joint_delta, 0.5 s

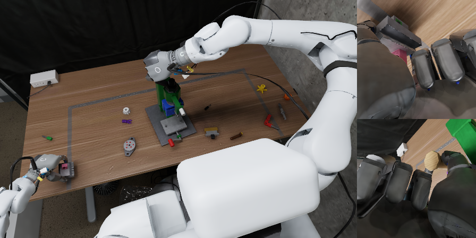R joints 57 -50 -97 -120 -51 34 16, 528 34 382, 82 -3 -57, -4 -100 0, 16, tips -59 -151 230, -57 -176 231, -30 -144 134, -9 -147 131, 10 -154 122. L joints 112 71 -35 -89 36 -28 -2, 377 517 45, 1 8 -100, 100 4 2, 64, tips -68 132 225, -70 213 226, -30 153 127, -9 155 124, 10 161 115. Camera -82 119 993, 52 -14 -84, -27 -96 0

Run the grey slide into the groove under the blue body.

R500500500500500500500489t500500500i500500500 L218514782767365297560457r500500500
